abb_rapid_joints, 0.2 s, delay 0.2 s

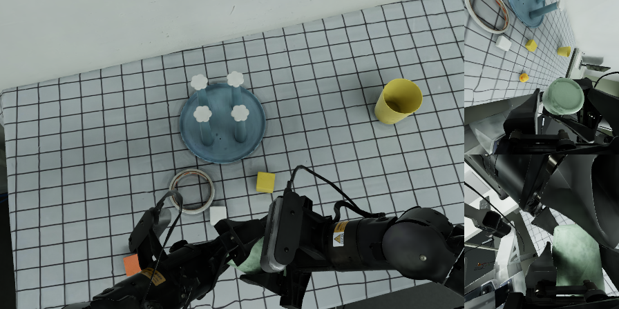R joints 38 77 -52 48 38 -51, 221 -3 222, 17 71 -69, 86 -45 -25, 66. L joints -31 76 -54 -49 41 -25, 235 19 238, 22 -74 -64, 25 -59 77, 89. Camera 202 20 778, 28 -5 -96, -27 -96 -3
T_ROB_R: MoveAbsJ [37.8,77.4,-52.0,47.9,38.3,-50.7], vmax, fine, tool0;
T_ROB_R: g_MoveTo 66.4;
T_ROB_L: MoveAbsJ [-30.9,75.6,-53.6,-49.1,41.1,-24.6], vmax, fine, tool0;
T_ROB_L: g_MoveTo 88.8;

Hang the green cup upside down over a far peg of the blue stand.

T_ROB_R: g_MoveTo 61.2;
T_ROB_L: MoveAbsJ [-31.5,75.9,-52.8,-49.6,39.9,-23.5], vmax, fine, tool0;
T_ROB_L: g_MoveTo 74.2;
